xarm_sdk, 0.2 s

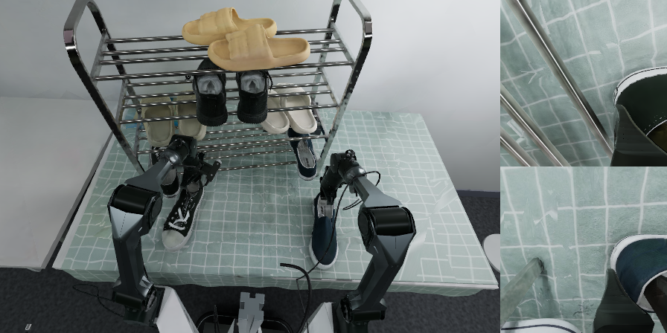R 377 -260 58, 6 0 -100, -100 5 -6, 29. L 403 208 66, 8 -2 -100, -94 34 -8, 16. Camera -113 10 907, 57 1 -82, 5 -100 3
right.set_servo_cartesian([376.9, -259.6, 58.1, -176.5, 0.2, -92.7])
right.set_gripper_position(259)
left.set_servo_cartesian([402.6, 207.8, 66.0, -175.3, 0.7, -109.7])
left.set_gripper_position(144)

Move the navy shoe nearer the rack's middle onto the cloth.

right.set_servo_cartesian([376.2, -259.6, 56.2, -176.8, 0.0, -93.1])
right.set_gripper_position(272)
left.set_servo_cartesian([388.3, 209.2, 52.9, -179.2, -0.6, -109.7])
left.set_gripper_position(270)
